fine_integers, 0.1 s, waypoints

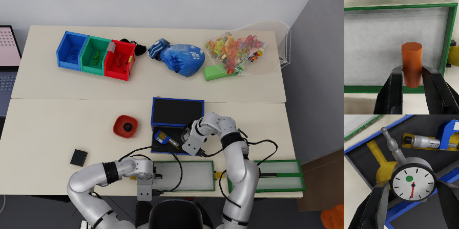R 338 -48 132, 3 33 -95, 45 84 30, 44. L 207 91 49, 1 -5 -100, 0 100 -5, 17. Camera 63 20 1018, 37 0 -93, 3 -100 2
33834,-4766,13249,-7130,-29627,-5059,4435,20724,9084,4877,-21,31264,-837,1660

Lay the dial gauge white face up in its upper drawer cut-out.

34556,-5701,12442,-7889,-30085,-2950,0,21374,9403,3570,-69,31042,-585,0
